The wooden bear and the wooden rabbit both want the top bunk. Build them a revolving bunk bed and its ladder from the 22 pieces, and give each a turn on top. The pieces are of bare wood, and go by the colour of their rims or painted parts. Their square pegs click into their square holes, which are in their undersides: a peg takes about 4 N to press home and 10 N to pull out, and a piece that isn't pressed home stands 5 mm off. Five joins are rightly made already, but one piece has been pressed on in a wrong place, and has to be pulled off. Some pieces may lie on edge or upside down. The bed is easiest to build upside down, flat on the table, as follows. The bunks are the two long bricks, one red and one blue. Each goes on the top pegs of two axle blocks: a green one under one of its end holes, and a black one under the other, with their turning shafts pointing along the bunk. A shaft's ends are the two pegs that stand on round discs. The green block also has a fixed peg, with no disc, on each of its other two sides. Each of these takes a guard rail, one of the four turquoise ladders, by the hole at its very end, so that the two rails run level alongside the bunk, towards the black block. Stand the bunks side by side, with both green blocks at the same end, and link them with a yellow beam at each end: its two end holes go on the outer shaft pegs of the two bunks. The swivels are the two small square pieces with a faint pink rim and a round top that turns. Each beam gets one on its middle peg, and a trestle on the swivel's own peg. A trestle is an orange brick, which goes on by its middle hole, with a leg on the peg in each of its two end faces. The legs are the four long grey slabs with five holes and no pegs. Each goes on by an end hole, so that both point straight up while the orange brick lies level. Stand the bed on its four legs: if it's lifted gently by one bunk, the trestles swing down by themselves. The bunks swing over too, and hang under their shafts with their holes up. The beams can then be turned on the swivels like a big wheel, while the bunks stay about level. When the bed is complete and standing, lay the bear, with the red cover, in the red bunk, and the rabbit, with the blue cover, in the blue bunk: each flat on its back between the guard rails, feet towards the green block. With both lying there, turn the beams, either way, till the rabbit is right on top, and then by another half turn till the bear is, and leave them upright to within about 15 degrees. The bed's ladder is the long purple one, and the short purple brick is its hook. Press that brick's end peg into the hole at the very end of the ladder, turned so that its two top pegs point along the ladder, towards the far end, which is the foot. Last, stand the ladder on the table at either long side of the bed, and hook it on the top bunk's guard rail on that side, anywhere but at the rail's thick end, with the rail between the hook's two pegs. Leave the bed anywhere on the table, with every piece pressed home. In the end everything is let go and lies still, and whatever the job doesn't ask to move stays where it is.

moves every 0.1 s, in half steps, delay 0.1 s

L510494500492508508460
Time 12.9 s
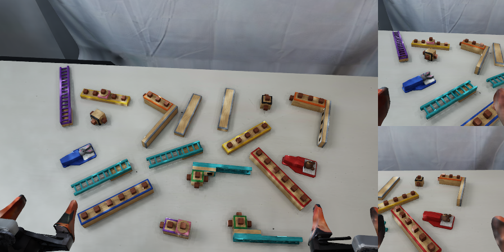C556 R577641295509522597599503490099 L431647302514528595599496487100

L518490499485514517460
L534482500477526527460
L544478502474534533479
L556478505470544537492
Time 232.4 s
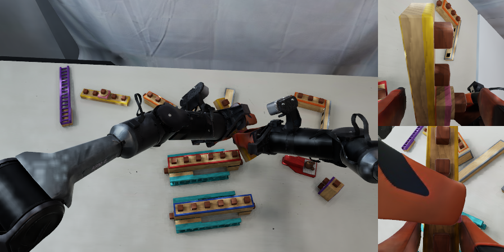C556 R531647341425551542566549557031 L533645345575556536560420498068

L500504500500500502460
L500504500500500502460
L500504500498500502460
L500502498498500502460
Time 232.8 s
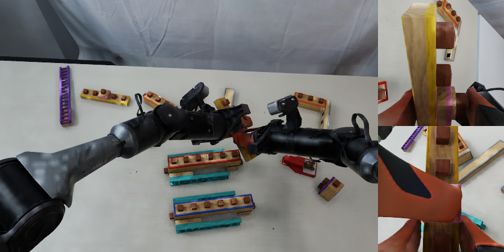C556 R531647342425551542566549557031 L533645345575556536561420498042

L500502498500500502460
L500502498500500500460
hold
hold
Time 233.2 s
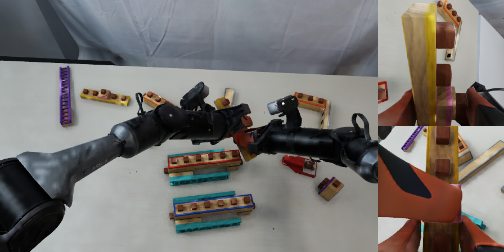C556 R531647342425551542566549557031 L533645345574556536561421498042

hold
hold
hold
hold
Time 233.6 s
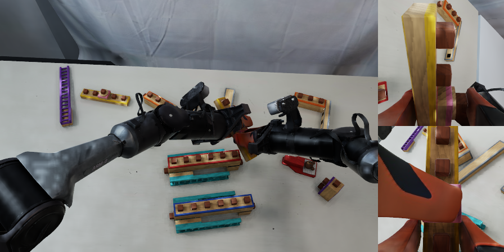C556 R531647342425551542566549557031 L533645345574556536561421498042

L498500500
hold
R500500500500500500515
R500500500500500500515
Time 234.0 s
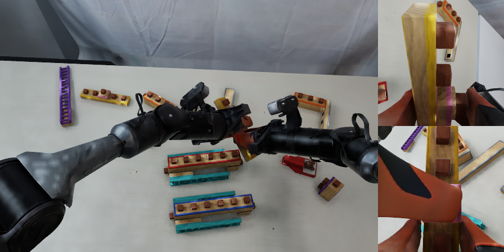C556 R531647342425551542566549557032 L533645345575556536561421498042

R500500498500500500512
hold
L500496502
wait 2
R514490493
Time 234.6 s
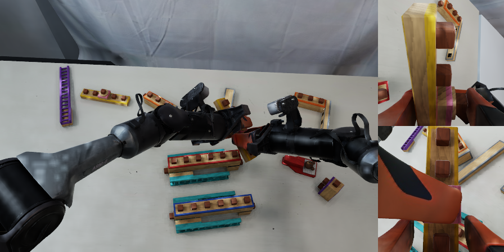C556 R531647342425551542566549557044 L532645345574557536561421498042

R527482485 L500496502
R545462468500496498500 L502496502
R554450451500492498500 L502496502
R519450437501472486500 L486486499506502502490
